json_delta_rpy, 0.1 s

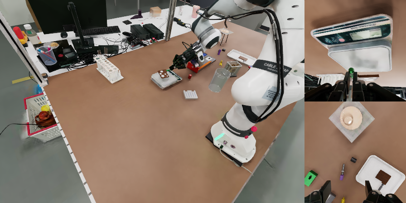R 534 -347 311, 0 0 -100, -76 -64 0, 66. L 523 425 94, 30 70 -65, -94 32 -9, 10. Camera 4 1103 672, 47 -47 -75, -64 -76 8

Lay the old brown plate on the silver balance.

{"right": {"grip": 0.75}, "left": {"position": {"x": 0.6, "y": 0.8, "z": -5.4}, "rotation": {"roll": 0.1, "pitch": 0.2, "yaw": -0.1}, "grip": 0.00}}
